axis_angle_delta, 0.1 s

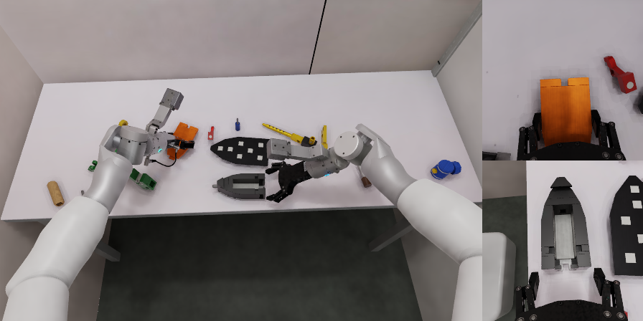R 510 -78 41, 0 69 -73, 100 0 0, 72. L 672 186 18, 55 -25 -80, -40 -92 1, 64. Camera 147 -7 867, 47 1 -88, 0 -100 -1

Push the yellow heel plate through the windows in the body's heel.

right rotation: 0.84 0.35 0.42 0.1; gripper: 7.2
left position: -0.1 0.1 0.8; rotation: 1.00 0.07 0.02 0.7; gripper: 2.3
